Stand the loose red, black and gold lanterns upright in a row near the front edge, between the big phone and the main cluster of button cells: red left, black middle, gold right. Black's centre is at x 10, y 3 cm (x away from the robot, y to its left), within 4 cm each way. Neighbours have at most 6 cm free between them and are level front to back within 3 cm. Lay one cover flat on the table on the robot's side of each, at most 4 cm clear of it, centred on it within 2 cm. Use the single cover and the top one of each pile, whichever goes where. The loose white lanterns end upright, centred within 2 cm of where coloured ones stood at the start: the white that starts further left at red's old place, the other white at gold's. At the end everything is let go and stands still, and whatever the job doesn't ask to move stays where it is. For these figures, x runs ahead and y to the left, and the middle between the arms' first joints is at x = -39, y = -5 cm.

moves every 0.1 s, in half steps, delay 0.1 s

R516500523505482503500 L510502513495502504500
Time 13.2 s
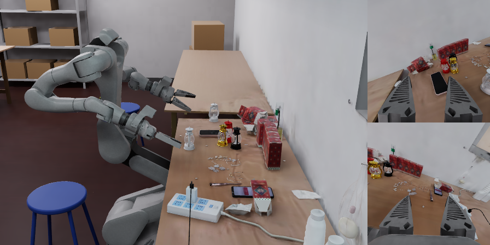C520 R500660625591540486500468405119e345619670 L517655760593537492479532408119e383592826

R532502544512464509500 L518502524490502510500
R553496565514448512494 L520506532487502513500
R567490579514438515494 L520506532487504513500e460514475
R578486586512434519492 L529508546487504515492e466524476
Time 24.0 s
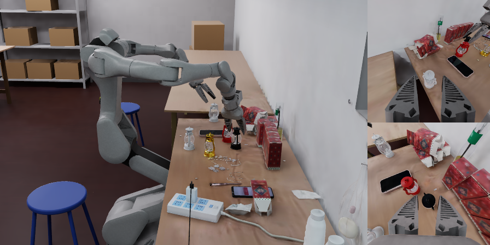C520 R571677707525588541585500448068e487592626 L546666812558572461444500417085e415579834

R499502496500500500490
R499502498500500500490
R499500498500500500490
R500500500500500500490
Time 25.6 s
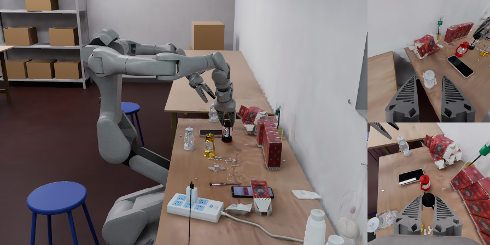C520 R556666706515589544594500466041e485585616 L546666812558572461444500417085e415579834

R421516493503472500500
R448532495500482500500
R469536496500490500500
R484532500
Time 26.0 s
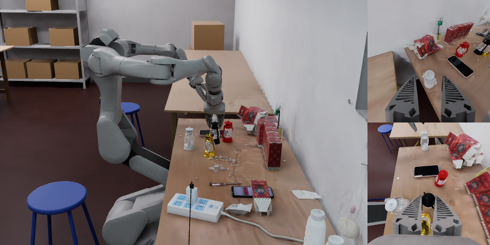C520 R542670705508588546599500484041e480586607 L546666812558572461444500417085e415579834

R493528501
R498522501
R499518498
R502514499
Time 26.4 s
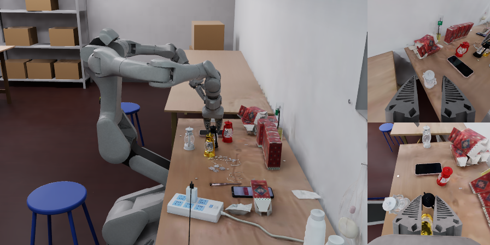C520 R540675705507588547599500485041e479589607 L546666812558572461444500417085e415579834

R502512499
R500506500
hold
hold
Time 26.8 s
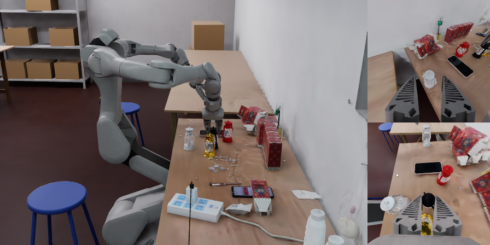C520 R540676704507588547599500485041e479590607 L546666812558572461444500417085e415579834

hold
R500502500500498500527
R500502500500498500527
R500498500500500500517
hold
